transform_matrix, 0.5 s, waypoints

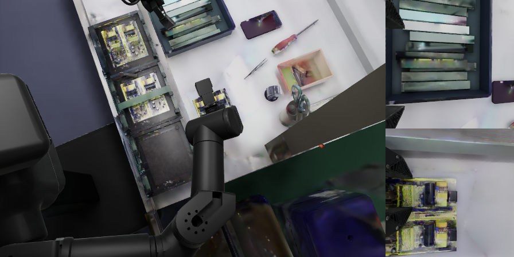R 475 3 18, 0 26 -97, 100 -1 0, 47. L 469 360 152, 37 -1 -93, 0 -100 1, 108. Camera 323 -213 1076, 8 19 -98, 93 -38 0
right matrix: 0.015 1.000 0.000 0.475 0.965 -0.014 0.262 0.003 0.262 -0.004 -0.965 0.018; gripper: 0.047
left matrix: 0.928 0.003 0.374 0.469 0.006 -1.000 -0.005 0.360 0.374 0.007 -0.928 0.152; gripper: 0.108

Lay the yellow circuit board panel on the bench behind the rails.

right matrix: 0.014 1.000 -0.002 0.474 0.965 -0.013 0.262 0.002 0.262 -0.005 -0.965 0.075; gripper: 0.051
left matrix: 0.927 0.003 0.374 0.469 0.006 -1.000 -0.005 0.360 0.374 0.007 -0.927 0.152
